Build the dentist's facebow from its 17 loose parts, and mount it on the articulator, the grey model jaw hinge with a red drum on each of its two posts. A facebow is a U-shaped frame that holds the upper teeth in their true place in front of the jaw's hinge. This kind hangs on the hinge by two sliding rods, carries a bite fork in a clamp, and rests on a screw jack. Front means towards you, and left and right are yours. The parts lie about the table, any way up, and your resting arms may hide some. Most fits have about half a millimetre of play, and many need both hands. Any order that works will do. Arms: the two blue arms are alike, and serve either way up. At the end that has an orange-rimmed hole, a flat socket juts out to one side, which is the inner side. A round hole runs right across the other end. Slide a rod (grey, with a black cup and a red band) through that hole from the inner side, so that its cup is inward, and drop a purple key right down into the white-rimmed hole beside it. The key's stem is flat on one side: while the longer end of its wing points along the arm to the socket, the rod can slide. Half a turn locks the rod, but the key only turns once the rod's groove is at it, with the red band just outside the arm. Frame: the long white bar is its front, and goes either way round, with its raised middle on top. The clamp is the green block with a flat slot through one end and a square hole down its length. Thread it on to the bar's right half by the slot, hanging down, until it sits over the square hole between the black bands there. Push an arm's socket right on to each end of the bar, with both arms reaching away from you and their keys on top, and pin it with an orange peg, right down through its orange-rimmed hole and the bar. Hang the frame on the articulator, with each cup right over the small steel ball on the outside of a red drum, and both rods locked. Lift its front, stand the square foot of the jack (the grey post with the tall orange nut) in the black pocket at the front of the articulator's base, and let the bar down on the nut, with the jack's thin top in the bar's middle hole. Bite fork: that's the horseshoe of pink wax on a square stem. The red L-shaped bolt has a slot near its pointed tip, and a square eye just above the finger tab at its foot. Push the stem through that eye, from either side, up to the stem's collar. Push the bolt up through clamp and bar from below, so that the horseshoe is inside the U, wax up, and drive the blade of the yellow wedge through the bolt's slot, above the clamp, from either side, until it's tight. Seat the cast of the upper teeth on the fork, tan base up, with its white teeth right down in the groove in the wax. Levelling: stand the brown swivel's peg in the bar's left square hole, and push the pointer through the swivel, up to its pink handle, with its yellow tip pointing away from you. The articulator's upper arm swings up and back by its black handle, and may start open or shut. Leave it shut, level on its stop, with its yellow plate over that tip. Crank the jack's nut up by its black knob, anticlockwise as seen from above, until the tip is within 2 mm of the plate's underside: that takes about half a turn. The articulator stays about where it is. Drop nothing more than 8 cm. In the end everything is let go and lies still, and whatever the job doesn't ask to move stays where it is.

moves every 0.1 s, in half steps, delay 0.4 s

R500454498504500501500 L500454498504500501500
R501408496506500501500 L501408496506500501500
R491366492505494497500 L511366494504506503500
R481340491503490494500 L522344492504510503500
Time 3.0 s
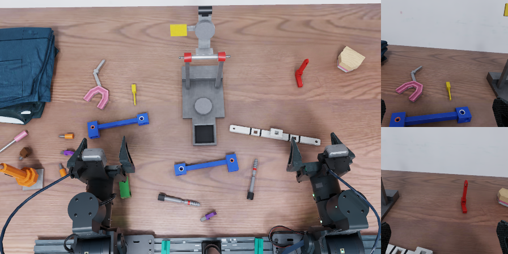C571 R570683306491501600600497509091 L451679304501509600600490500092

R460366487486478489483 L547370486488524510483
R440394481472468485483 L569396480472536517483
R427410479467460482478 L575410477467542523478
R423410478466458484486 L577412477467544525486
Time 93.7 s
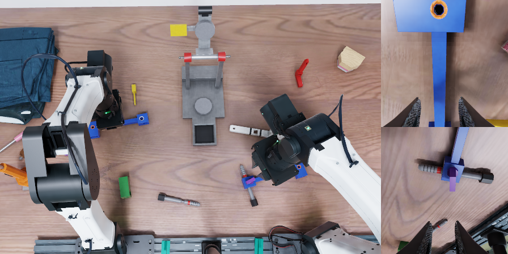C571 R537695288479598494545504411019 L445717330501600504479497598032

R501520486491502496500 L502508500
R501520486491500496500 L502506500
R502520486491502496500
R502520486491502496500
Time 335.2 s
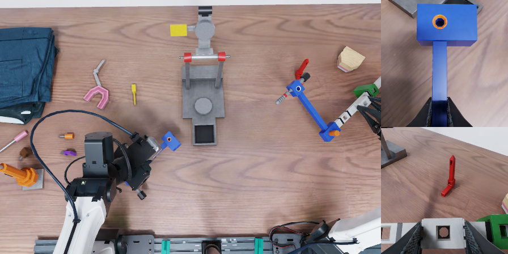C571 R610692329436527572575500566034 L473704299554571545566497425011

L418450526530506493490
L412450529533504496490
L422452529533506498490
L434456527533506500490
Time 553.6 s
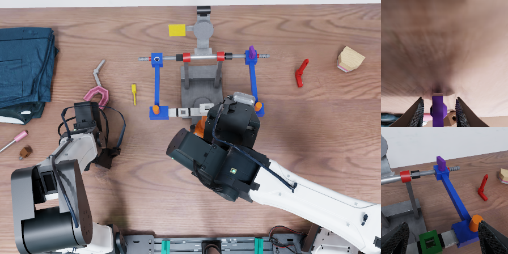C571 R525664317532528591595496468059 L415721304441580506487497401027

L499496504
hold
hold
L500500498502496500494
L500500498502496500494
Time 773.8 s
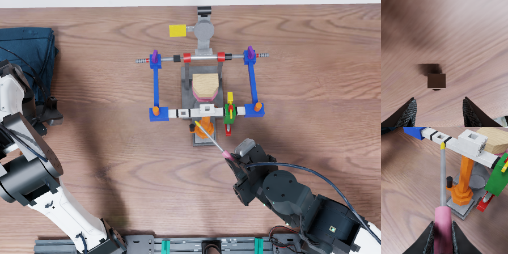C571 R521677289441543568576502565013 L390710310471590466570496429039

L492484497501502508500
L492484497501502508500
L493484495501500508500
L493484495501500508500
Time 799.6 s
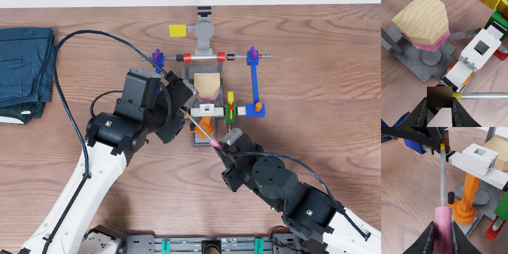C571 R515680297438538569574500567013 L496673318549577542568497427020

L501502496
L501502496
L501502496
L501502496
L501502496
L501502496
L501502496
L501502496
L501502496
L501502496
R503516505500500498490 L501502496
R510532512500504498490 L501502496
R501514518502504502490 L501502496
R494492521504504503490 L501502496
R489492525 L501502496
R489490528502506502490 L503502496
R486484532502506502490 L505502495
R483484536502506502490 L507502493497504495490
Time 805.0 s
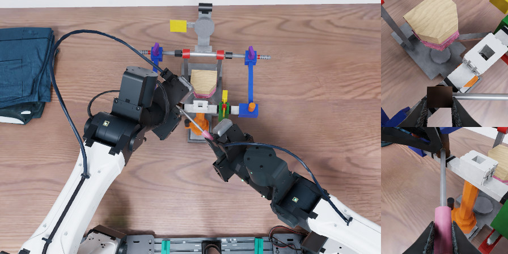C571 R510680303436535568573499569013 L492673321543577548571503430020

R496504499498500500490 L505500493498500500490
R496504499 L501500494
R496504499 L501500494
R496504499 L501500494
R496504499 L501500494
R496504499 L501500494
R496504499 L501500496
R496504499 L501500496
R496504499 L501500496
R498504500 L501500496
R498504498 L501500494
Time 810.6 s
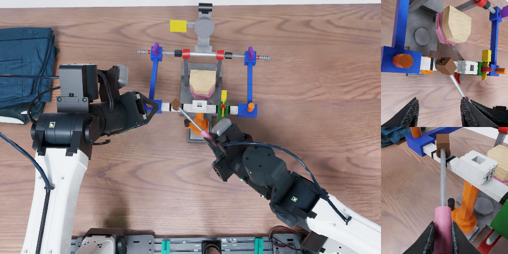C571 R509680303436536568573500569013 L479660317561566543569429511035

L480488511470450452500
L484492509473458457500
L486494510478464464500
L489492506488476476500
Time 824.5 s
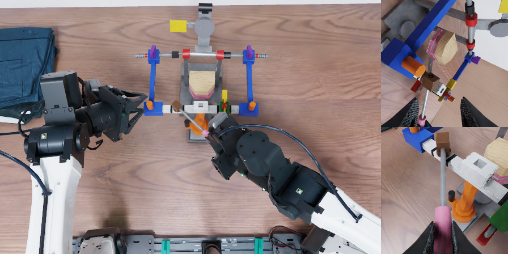C571 R510676301440549563572500569013 L474660320565554554520420556035

R495488503502500502490
R495488503
R495486503
R495486503
R495486503
R495486503
R495486503
R496488501
R496488501
R496488501
R496488501
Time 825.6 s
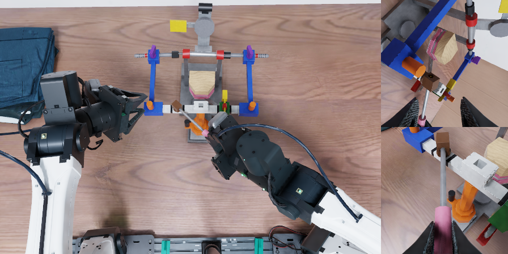C571 R510676301440550563572500569013 L474660320565554554520420556035

R496488501
R496488501
R496488501
R498490502
R498490502
R498490502
R498490500
R498490502
R499488506511502496490
R498486512520504489490
R504506511501504504490
R510524510478506522490
R509524506493502507490
R504524499515500482490
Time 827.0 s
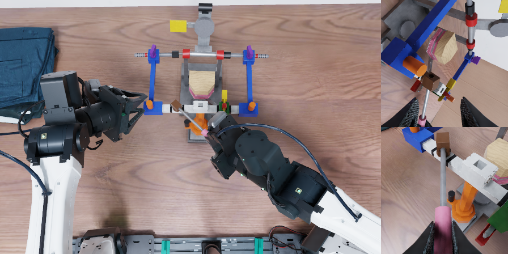C571 R510676302441550564572497569013 L474660320565554554520420556035

R508528501503504494490
R511528508483506515490
R507510507490504510490
R499494504504500499490
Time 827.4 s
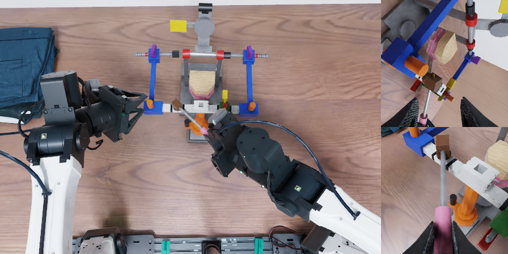C571 R509676303439548563572501569013 L474660320565554554520420556035

R501494504509500494490
R503496507509502494490
R500496502507500497490
R498496500504498499490
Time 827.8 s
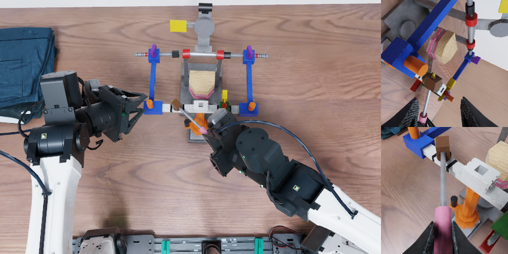C571 R509676303438547563572504569013 L474660320565554554520420556035

R498496500
R498496500
R498496500
R498496500
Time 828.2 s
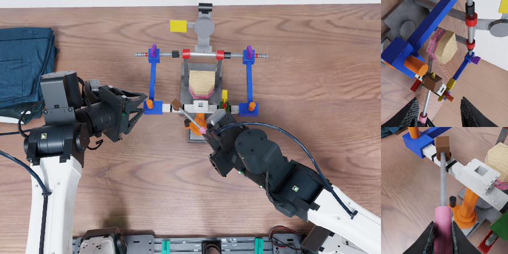C571 R509676303438547563572502569013 L474660320565554554520420556035

R498496500
R498496500
R498496500
R498496500
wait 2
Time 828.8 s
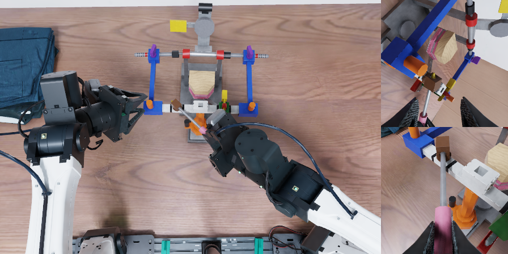C571 R509676303438547563572501569013 L474660320565554554520420556035

hold
R498496500
hold
R497494506502504502490
R494492513501510504490
R489492514501512504490
R487492516499512504490
R486490520499514504490
R486490522499514506490
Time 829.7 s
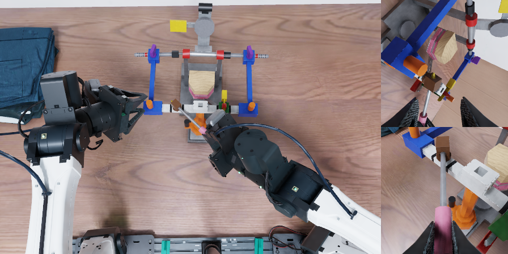C571 R508676303439547564572500569013 L474660320565554554520420556035

R486492524501516506490
R485492526501516506490
R488492524499516504490
R488492524499516504490
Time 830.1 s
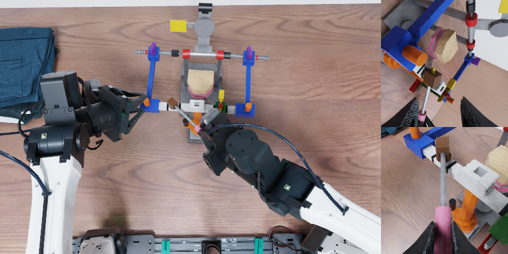C571 R505676305441547566574499567013 L474660320565554554520420556035

R492492523499514504490
R494492521499514504490
R499492518499512504490
R501492514501510504490
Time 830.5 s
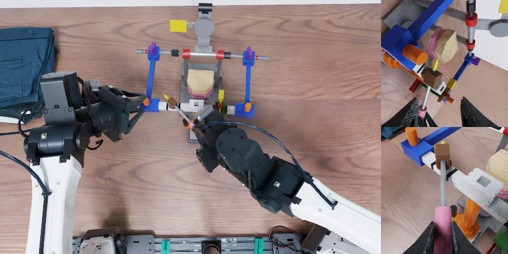C571 R502676307443546568577499564013 L474660320565554554520420556035

R504494513501510504490
R504494513499510504490
R503496509500506502490
R499498504500502502490
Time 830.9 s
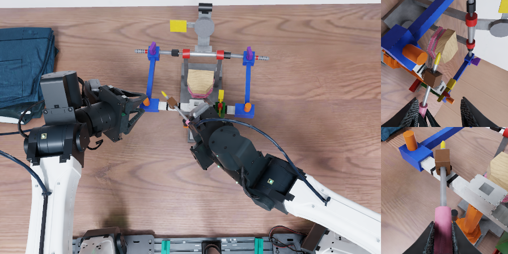C571 R501676308445547569578500563013 L474660320565554554520420556035

R501498504
R501498506
R501498506
R501498506
R501498506
R501498506
R501498506
R501500506
R501498504
R501500504
R503498505
R503498505
R503498505
R505498505498508502490
R507498505498516502490
R506496503498520502490
R506496501498522500490
R506496499498524500490
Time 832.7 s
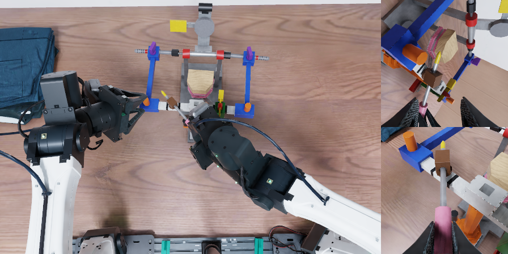C571 R500676308445546569578500562013 L474660320565554554520420556035

R509496497498526500490
R509496497496526499490
R509496497496528499490
R509498497498528500490
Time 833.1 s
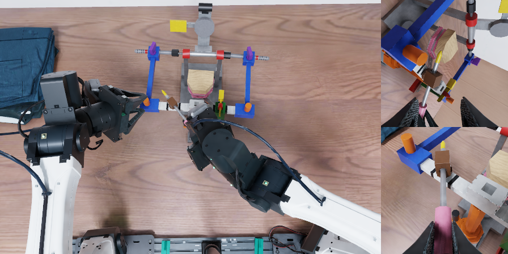C571 R499676307449547572582501557013 L474660320565554554520420556035

R511498498498528500490
R513498498498528500490
R512498500500526500490
R512500500500524500490
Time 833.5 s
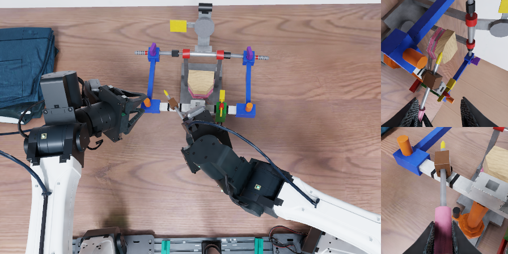C571 R498676306457549576587501549013 L474660320565554554520420556035

R514500501500522498490
R516500503500518498490
R515500505502514498490
R515500505502510498490
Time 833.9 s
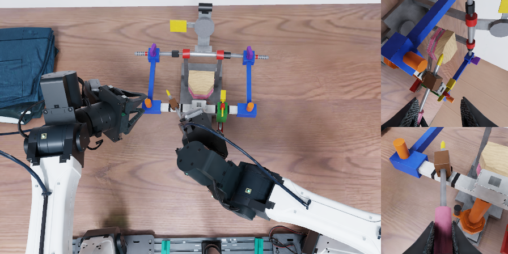C571 R497675305464550579592502540013 L474660320565554554520420556035

R515500505503508496490
R514502502501506494490
R510504500501502494490
R510504500501502494490
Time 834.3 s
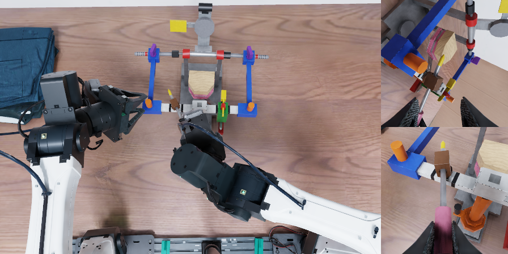C571 R497675305467550580593504537013 L474660320565554554520420556035

R510504500501502494490
R510504500501502494490
R510504500501502494490
R510504500501502494490
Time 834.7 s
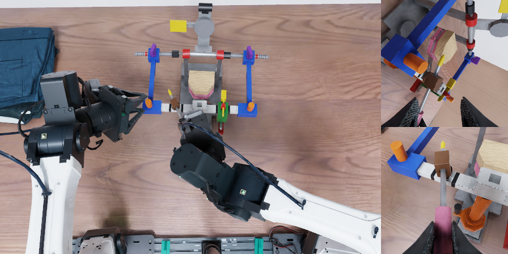C571 R497675305467551580593503537013 L474660320565554554520420556035

R510504500501502494490
R510504500501502494490
R510504500501502494490
R510504500
R508504499
R508504501
R506502501
R506502501
R506502501
R506502501
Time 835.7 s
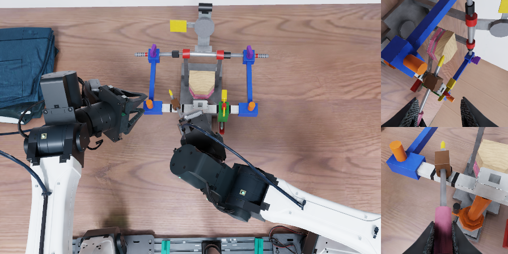C571 R497675305468551580593502536013 L474660320565554554520420556035

R506502501
R506502501
R504502501
hold
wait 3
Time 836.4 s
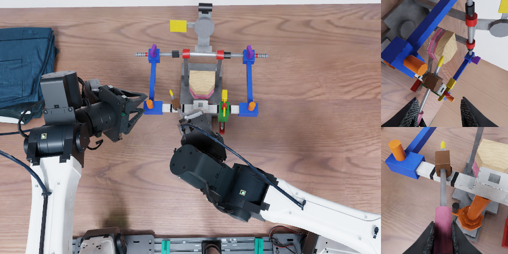C571 R498675305468551580593501536013 L474660320565554554520420556035

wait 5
R503500505504504491490
R504498511509508483490
R505498515501512504490
R511504518491516527490
R499500518498514510490
R489498516507510485490
R496498520500514498490
R510502526494518523490
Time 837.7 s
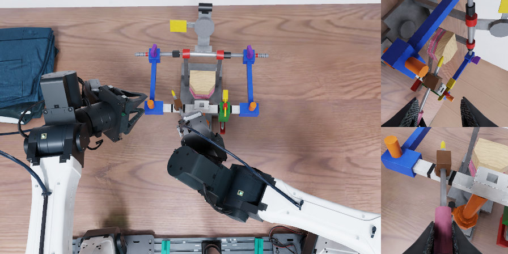C571 R498676305471551581594499534013 L474660320565554554520420556035

R500498520499514508490
R491498519507512483490
R498498520502514498490
R511502526496520524490
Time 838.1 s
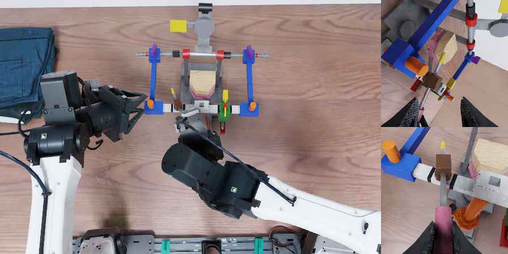C571 R497676306474552581595500531013 L474660320565554554520420556035

R502500521497516516490
R493498517502510498490
R495496515505508493490
R495498515505508495490
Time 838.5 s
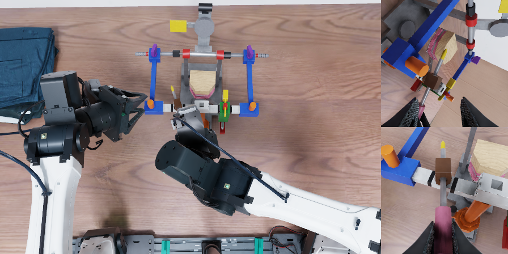C571 R496676307477552582596500527013 L474660320565554554520420556035

R498498512502506498490
R494500509
R496502509
R496500509
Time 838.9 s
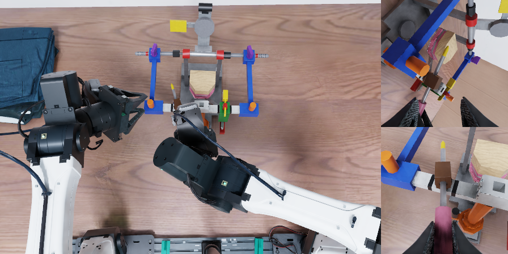C571 R495676308478553582597501525013 L474660320565554554520420556035

R496500509
R496500509
R496500509
R496500509
R497500508
R499500504
hold
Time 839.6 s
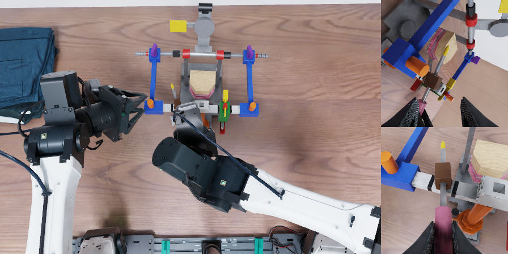C571 R495676309479553582597500525013 L474660320565554554520420556035

hold
hold
R501498506503504494490
R502496511507508485490
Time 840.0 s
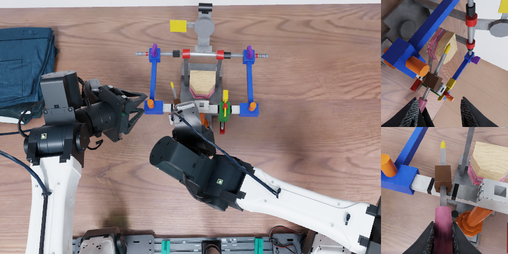C571 R495676309480552583597499524013 L474660320565554554520420556035

R510498514501512506490
R520498516497516530490
R506498513500514512490
R498498510505510483490
R504496511500510498490
R517496517499516526490
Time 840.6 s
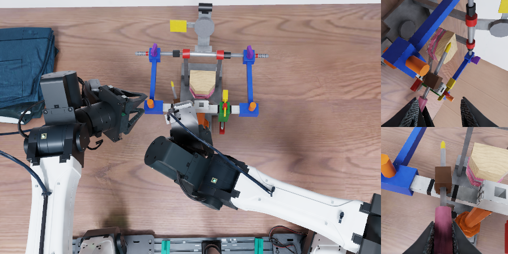C571 R494676311483552584598500520013 L474660320565554554520420556035

R508496514503512509490
R500498510504508480490
R506494511501510496490
R515496517500516524490
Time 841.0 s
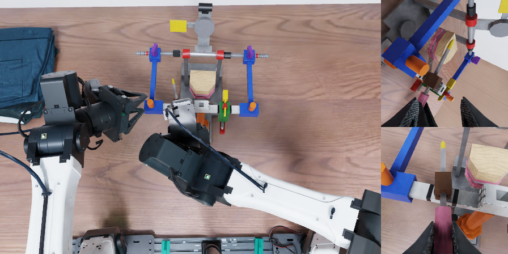C571 R493676312486552585599501515013 L474660320565554554520420556035

R508496514503512509490
R500498510506508481490
R506494509502508488490
R516494515502512511490
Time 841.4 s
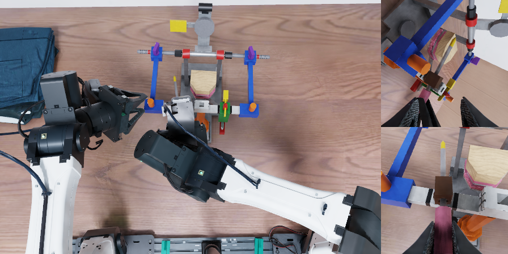C571 R492676314490552585599501511013 L474660320565554554520420556035

R519492509501508514490
R516494503500506512490
R506498499499500504490
R492502497498496498490
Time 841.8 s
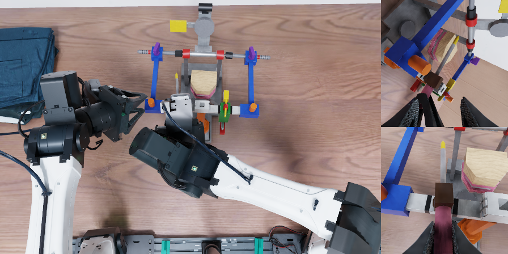C571 R492676315495552585600498506013 L474660320565554554520420556035

R494502497
R494500499
hold
hold
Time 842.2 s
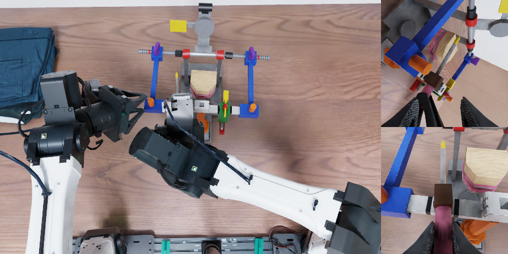C571 R492676315495551586600501505013 L474660320565554554520420556035

R508496499504500501490
R517490497510502502490
R519492497512502500490
R521494496513502498490
R519492497511502498490
R519492497509502497490
R519492497509502497490
R519492497507502497490
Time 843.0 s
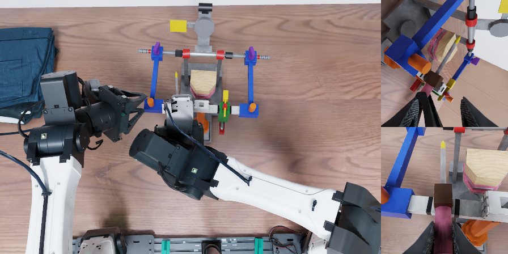C571 R492676316495549587600502505013 L474660320565554554520420556035

R519492497
R519492497
R508498499502500498490
R498504500498498498490
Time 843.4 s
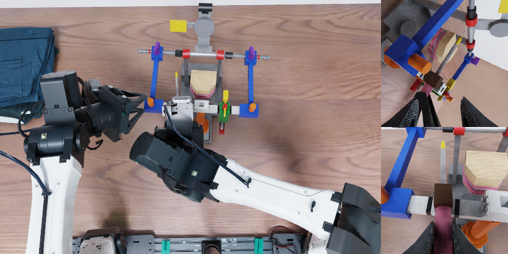C571 R492677316495547588600502504013 L474660320565554554520420556035

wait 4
R500502500500498498532
R500502502500498498532
R500502500500500498522
hold
hold
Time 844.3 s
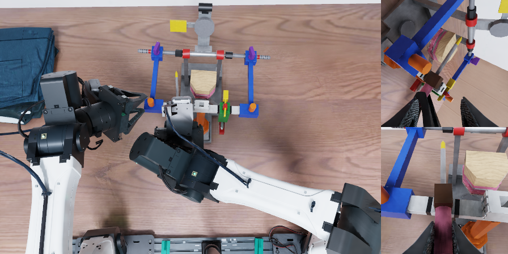C571 R492677316495547588600501505022 L474660320565554554520420556035

hold
R500504500
R500504500
hold
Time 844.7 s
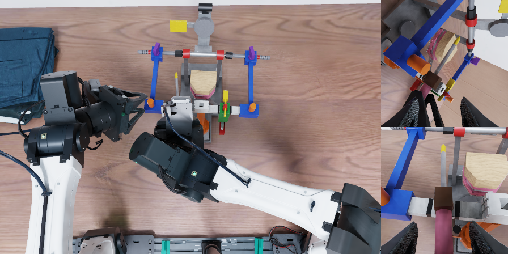C571 R492676316495546589600501505044 L474660320565554554520420556035

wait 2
R503466492501500506500 L500478520488498486493
R508428487502502513500 L499456540479496472493
R506410487503502515500 L506464570462498452486
R504402489505502517500 L514486582450500440486
R513428519502504511500 L522516583443502435486
